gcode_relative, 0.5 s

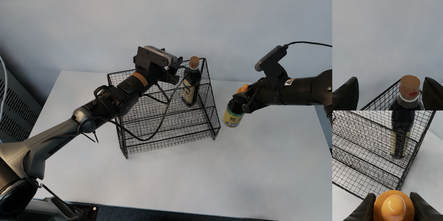R 324 -173 321, 46 49 -74, 72 -69 -1, 29. L 424 29 346, 85 -51 -15, -52 -86 1, 55. Camera -36 1 789, 53 5 -85, 8 -100 0

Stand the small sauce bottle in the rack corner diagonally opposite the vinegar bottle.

T1 G91 G1 X-13.2 Y56.5 Z10.1 A0.1 B-0.1 C3.1 S0.0
T2 G91 G1 X-22.0 Y55.9 Z4.7 A1.4 B3.3 C5.3 S55.7
